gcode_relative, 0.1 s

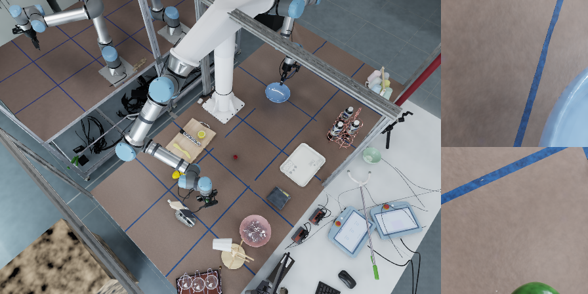R 462 -678 93, 0 0 -100, -44 -90 0, 51. L 235 436 89, 18 -50 -85, 28 -80 53, 7. Camera 901 -1022 1939, -31 33 -89, 74 68 0

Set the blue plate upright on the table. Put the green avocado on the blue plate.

T1 G91 G1 X-1.1 Y26.4 Z5.5 A0.0 B0.0 C-2.4 S11.3
T2 G91 G1 X9.5 Y-24.3 Z-0.3 A0.0 B0.0 C0.0 S0.0
